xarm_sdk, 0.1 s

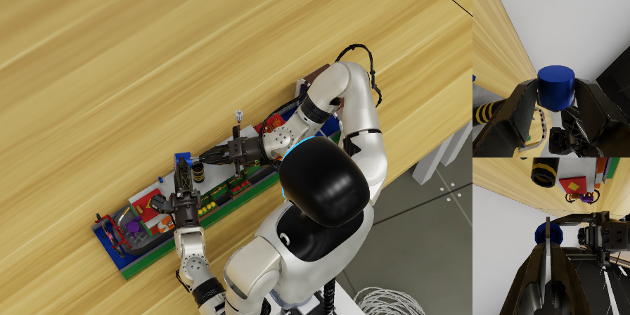R 286 37 227, 56 76 -32, -83 52 -21, 4. L 306 84 220, 85 -49 19, -25 -5 97, 37. Camera -308 417 1554, 37 -29 -88, -62 -79 0
right.set_servo_cartesian([285.8, 37.3, 227.4, -146.5, 67.2, -90.5])
right.set_gripper_position(39)
left.set_servo_cartesian([305.8, 83.6, 219.9, 78.7, -9.4, 61.6])
left.set_gripper_position(396)

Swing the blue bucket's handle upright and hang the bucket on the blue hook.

right.set_servo_cartesian([284.5, 37.1, 225.4, -148.0, 67.2, -91.8])
right.set_gripper_position(0)
left.set_servo_cartesian([305.5, 83.3, 220.3, 78.5, -9.7, 61.7])
left.set_gripper_position(287)
